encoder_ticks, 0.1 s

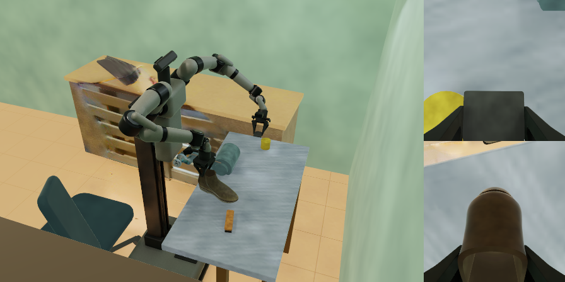R joints -56 86 -73 -139 -38 -28 -65, 252 -181 139, -2 0 -100, 23 97 -1, 43. L joints -50 69 -69 -74 29 -28 -63, 396 307 91, 0 -64 -77, -100 1 -1, 45. Camera 743 -1456 1250, -28 78 -56, 94 34 0
1409,3028,1219,468,1612,1725,1312,43,1477,2836,1262,1202,2381,1734,1330,45

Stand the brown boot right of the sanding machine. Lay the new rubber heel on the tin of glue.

1346,2986,1154,499,1551,1640,1353,28,1473,2841,1259,1196,2384,1737,1331,33
